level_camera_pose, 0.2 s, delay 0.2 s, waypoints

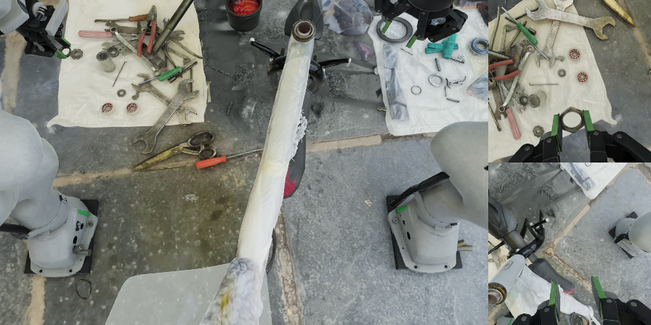R 252 560 447, 1 99 15, 83 8 -55, 43. L -474 876 653, 28 96 2, -21 8 -97, 31. Camera 1147, -1 93 36, 100 1 0
R563640362501599515583508445043 L382719413528596502479508403031

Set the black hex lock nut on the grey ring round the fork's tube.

R563640362501599514583507445043 L406703404528596503480509402000
